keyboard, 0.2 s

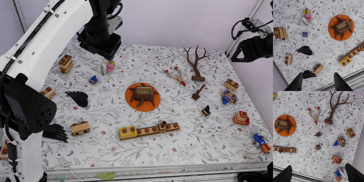R 431 368 499, -16 91 39, 93 0 37, 95. L -44 401 463, 10 94 33, 91 4 -41, 55. Camera 699, 12 77 63, 99 -15 0

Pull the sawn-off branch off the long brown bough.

L> d24 f10 w3 k1 e4 j1 x1
